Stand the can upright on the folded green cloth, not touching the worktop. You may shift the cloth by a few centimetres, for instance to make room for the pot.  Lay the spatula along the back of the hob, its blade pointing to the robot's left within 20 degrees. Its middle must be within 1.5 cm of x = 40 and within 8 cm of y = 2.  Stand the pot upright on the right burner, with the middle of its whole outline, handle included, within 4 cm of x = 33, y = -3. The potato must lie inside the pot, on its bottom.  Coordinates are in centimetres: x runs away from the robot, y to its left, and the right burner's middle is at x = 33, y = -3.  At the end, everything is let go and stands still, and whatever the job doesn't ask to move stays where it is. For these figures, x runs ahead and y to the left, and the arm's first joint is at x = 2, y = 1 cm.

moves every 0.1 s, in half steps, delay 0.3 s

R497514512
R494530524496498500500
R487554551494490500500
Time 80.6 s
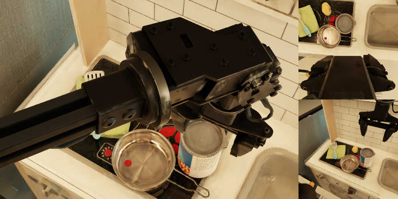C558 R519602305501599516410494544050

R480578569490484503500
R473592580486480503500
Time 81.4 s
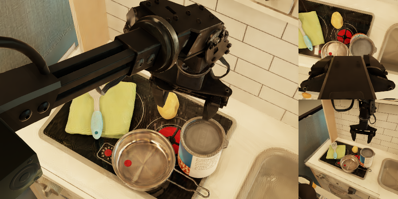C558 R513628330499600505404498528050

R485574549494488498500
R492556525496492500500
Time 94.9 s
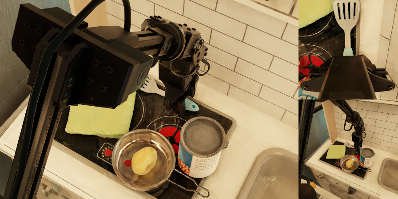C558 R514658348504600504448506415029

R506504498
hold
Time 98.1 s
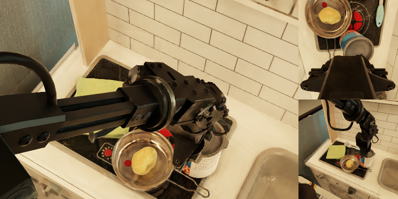C558 R517638317512598516450520416024

R498506500500498502476
R496506498498498502488
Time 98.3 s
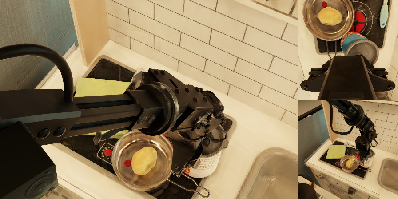C558 R517641317512598516450520415024

R494508498498500504493
R494508498498500504493
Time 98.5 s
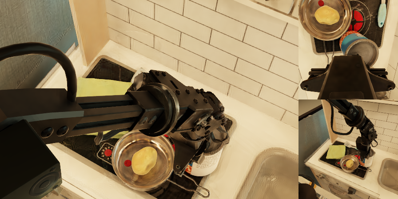C558 R518640317513598517451522415007

R494508498496500504493
R496484498
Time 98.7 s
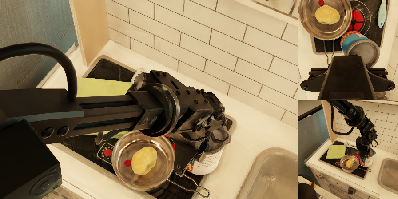C558 R518640317513598518451522415007

R496460498
R498452500
R504448504
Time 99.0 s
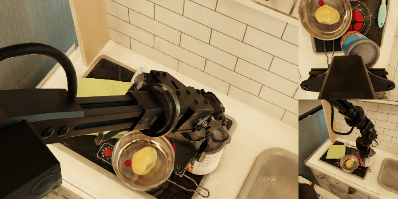C558 R517640317511598517451520415007

R508460505505500492493
R508474507505500492493
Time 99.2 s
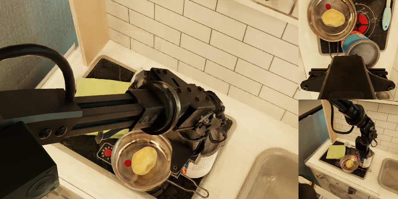C558 R515639315506599513450514414007

R508482507504500494493
R508484507504500494493
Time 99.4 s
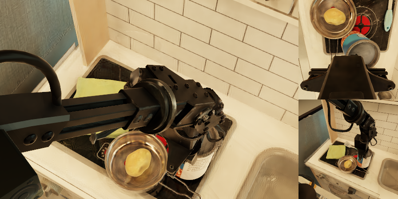C558 R514636315506599513451514414007

R508484505504500494493
R508484505504500494493
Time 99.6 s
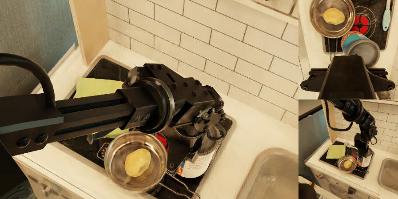C558 R514636315506599513450514414007

R506488506
R506492504
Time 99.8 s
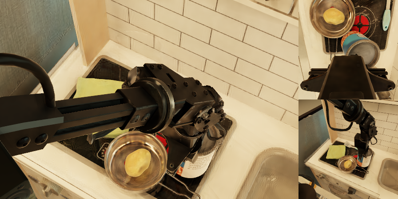C558 R514636315506599513450515414007

hold
hold
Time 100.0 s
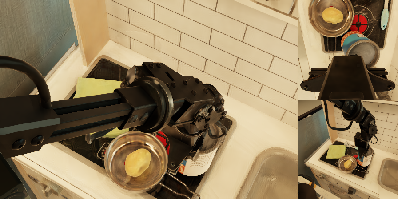C558 R515635315508599514450516415007

hold
hold
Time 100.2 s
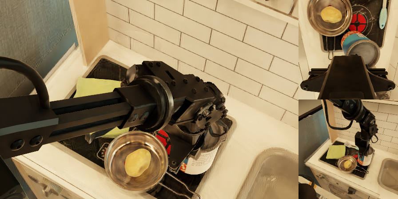C558 R515634315508599515451517415007

hold
R495502512
R490502527
R479504553
R468508572
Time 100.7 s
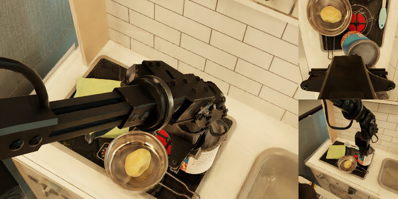C558 R516634316509599515449517415007

R447512574498494502493
R430512569498494502493
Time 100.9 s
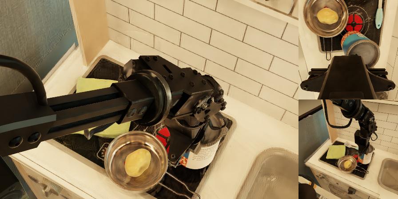C558 R515633320510598515448519416007

R417510551498494502494
R408508536498494502493
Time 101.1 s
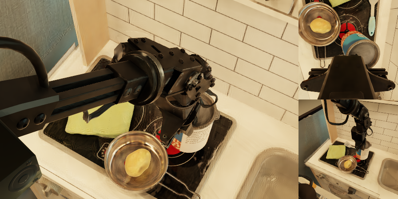C558 R511634327510598515448518416007

R403506524498494500494
R401504518498494500494
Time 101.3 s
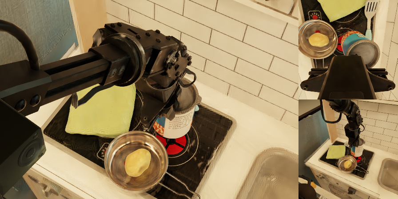C558 R503634333509598515448518416007

R409508514500494500494
R421510511500494500494
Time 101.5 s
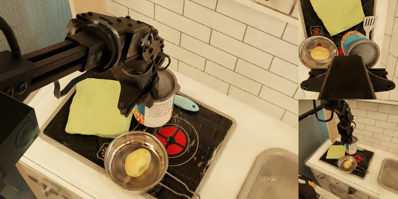C558 R495634336510598515448517416007

R440518506
R456524505
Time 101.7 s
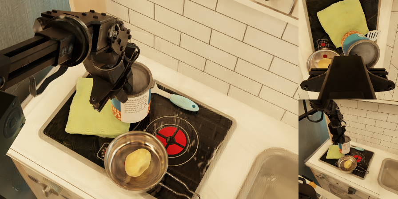C558 R486634338510598515449518416007

R476526500
R488528497
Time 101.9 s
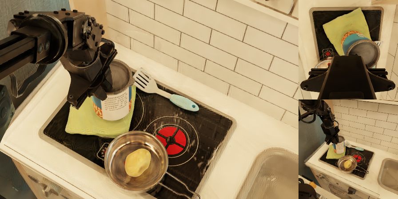C558 R480635339510598516449518416007

R494522492496498500515
R496514494496498500515
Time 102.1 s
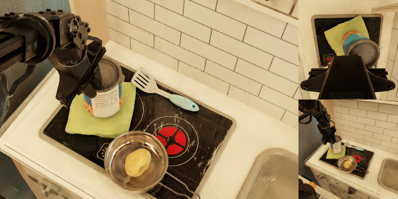C558 R478636340510598517450519416007

R494510496498498500511
R494510494
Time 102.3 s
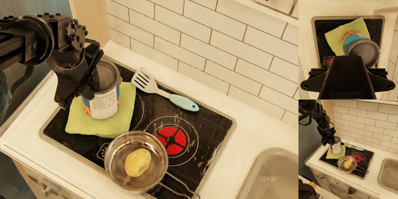C558 R478638340510598517450519416014

R496510494
R496510492
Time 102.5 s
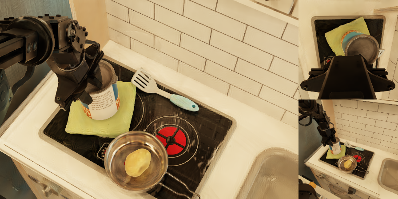C558 R478638340510598517450520416020

R496506496
R498506496
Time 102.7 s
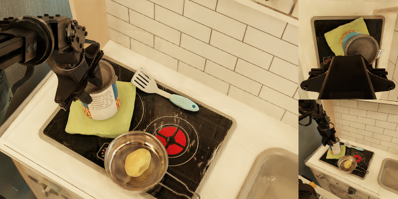C558 R478638340510598517450519415020

R498504498
R498504498
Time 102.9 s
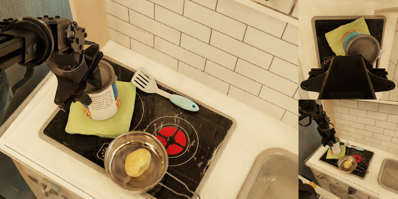C558 R477638340510598517450519415020

hold
hold
R500482496
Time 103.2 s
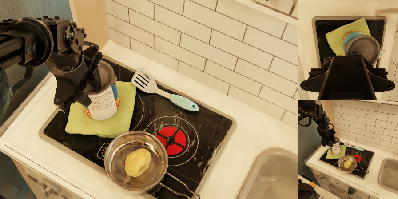C558 R477638340510598516451519415020

R502464496
R510468469496520504500
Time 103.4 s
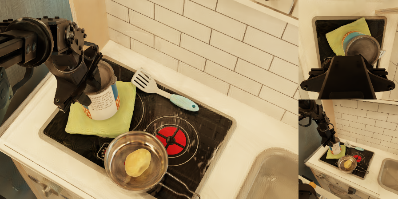C558 R477639340510598516451519415020

R521474449499538508500
R526498432495554510500
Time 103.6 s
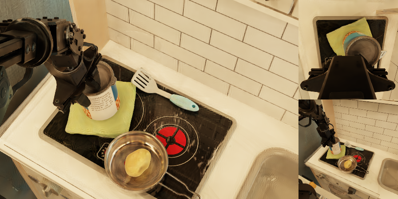C558 R477638338510599514451517415020

R532516428493566510500
R528528432491566513500
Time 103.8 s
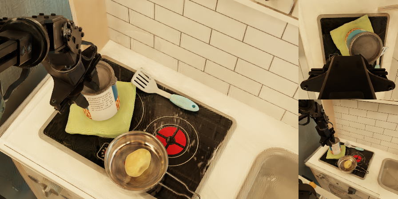C558 R477635334509599512443515419020

R526530436493562512500
R525530450495550508500
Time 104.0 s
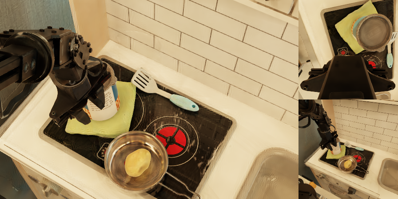C558 R480638327507600506426509433020

R521534459496538506500
R515532477498522504500
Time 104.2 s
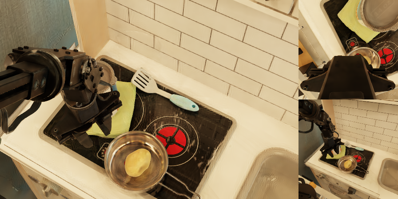C558 R482641320504600501414504450020

R507530486498512502500
R504516498500506500500
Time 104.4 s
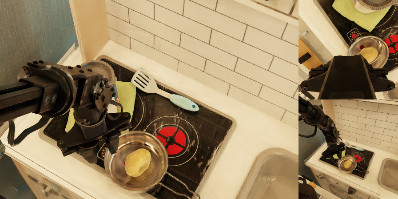C558 R485644317502600501408502460020

R504504498
R506498502
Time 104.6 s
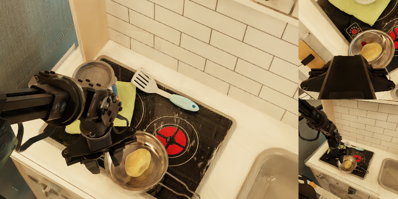C558 R485647315501600499407501463020

R506498502
R506496502
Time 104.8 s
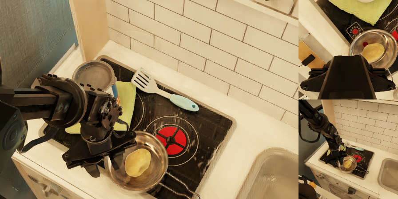C558 R485648315501600499407500464020

R506496502
R504498502
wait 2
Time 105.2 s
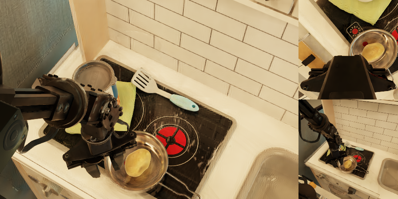C558 R485648315501600499406500465020

hold
R500512504
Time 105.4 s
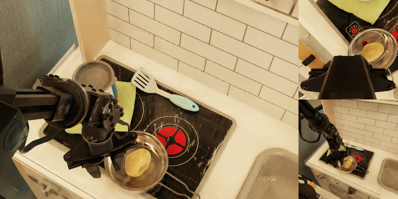C558 R485648314501600499406500465020

R500526504
R500534500
R498536496
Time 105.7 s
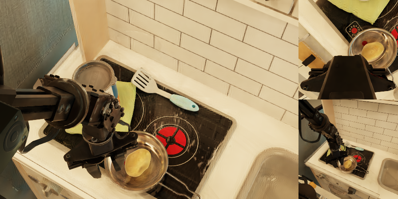C558 R486648315502600500406501465020

R498528496
R498524494
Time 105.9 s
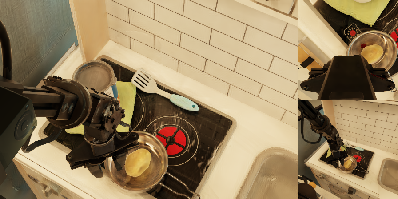C558 R486652316502600500406502465020

R498514496500500502480
R498506494498500502480
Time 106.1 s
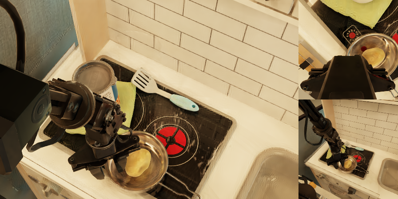C558 R486655316502600500406502465020

R500502494498502500491
R498502496498500500491
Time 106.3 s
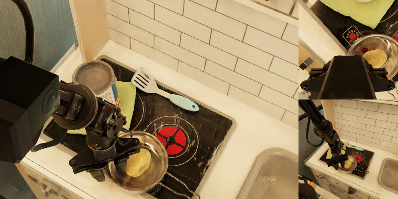C558 R486656316501600500406501467010

R498502496498498500491
R498488494
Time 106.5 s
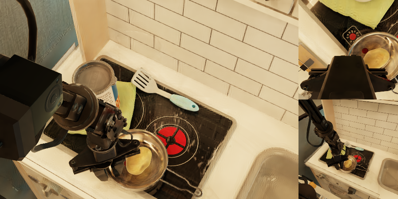C558 R486656316501600501406501466009

R498472496
R498468498
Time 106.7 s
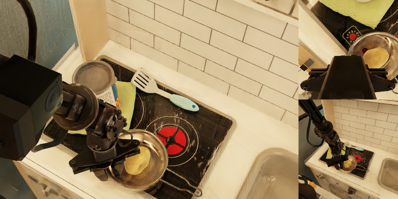C558 R486656316501600501406501466009

R502466506
R502480504
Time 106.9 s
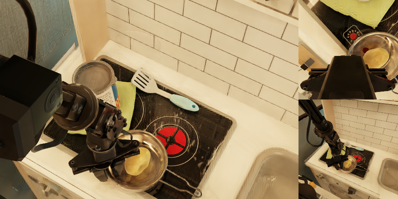C558 R485655315500600498406499466009

R502490506
R502496504
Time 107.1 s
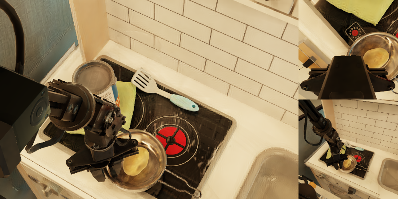C558 R485652314500600498406499467009

R502496504
R500496504
